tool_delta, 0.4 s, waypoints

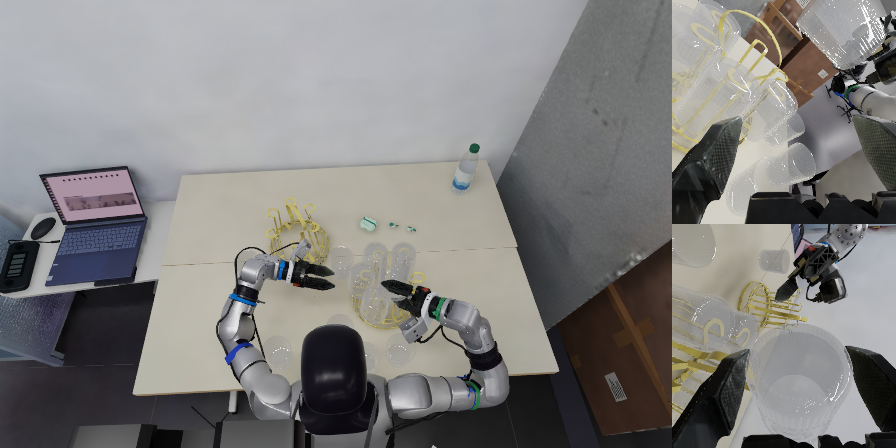R 105 837 358, -78 39 49, -38 -91 13, 69. L -40 902 424, 97 18 -13, 3 -68 -73, 81. Camera 1128, -2 83 55, 100 3 0

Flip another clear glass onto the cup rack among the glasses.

R480509483491497555486 L494462487529498515501
